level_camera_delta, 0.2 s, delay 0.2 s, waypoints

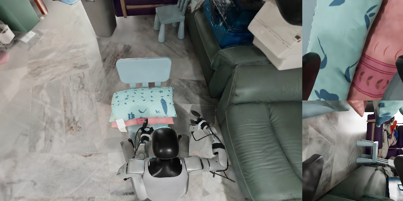R 249 1010 506, -53 31 79, -6 -94 33, 78. L -39 988 437, 19 21 96, 33 91 -26, 77. Camera 1418, -2 85 53, 100 3 0

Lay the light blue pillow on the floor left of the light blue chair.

R498484510509495496500 L525490505503500501500
